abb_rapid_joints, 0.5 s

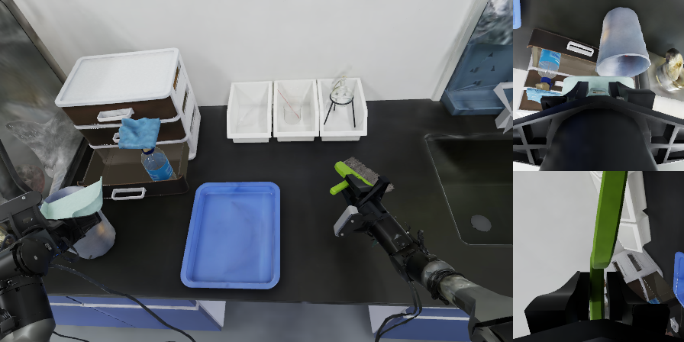R joints 14 95 -38 -18 -47 -52, 420 -143 206, 89 45 -9, -27 35 -90, 16. L joints 34 60 -67 -3 59 3, 238 444 313, 61 36 -71, -52 85 -2, 26. Camera -8 -4 852, 58 11 -81, 7 -99 -9
T_ROB_R: MoveAbsJ [13.7,94.7,-37.7,-17.9,-47.4,-52.5], vmax, fine, tool0;
T_ROB_R: g_MoveTo 16.0;
T_ROB_L: MoveAbsJ [34.2,59.6,-67.0,-3.2,58.5,2.8], vmax, fine, tool0;
T_ROB_L: g_MoveTo 25.9;

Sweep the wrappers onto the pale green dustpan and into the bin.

T_ROB_R: MoveAbsJ [15.6,94.7,-33.2,-20.1,-50.1,-59.9], vmax, fine, tool0;
T_ROB_R: g_MoveTo 10.2;
T_ROB_L: MoveAbsJ [21.8,52.6,-50.3,-10.4,39.0,7.2], vmax, fine, tool0;
T_ROB_L: g_MoveTo 0.0;
